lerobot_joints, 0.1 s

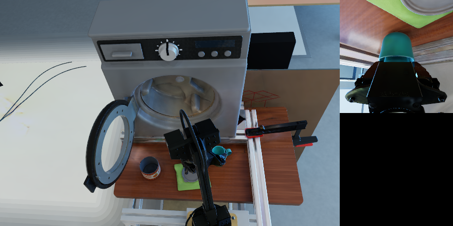R joints 24 14 63 -110 45 -14, 247 -16 62, 59 -48 -65, 63 78 -1, 42. Camera -202 -3 918, 57 15 -81, 9 -99 -12
{"j1.pos": 23.8, "j2.pos": 13.6, "j3.pos": 63.4, "j4.pos": -109.6, "j5.pos": 44.8, "j6.pos": -14.0, "grip.pos": 84}

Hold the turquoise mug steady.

{"j1.pos": 23.7, "j2.pos": 15.1, "j3.pos": 63.3, "j4.pos": -110.2, "j5.pos": 45.3, "j6.pos": -12.7, "grip.pos": 66}
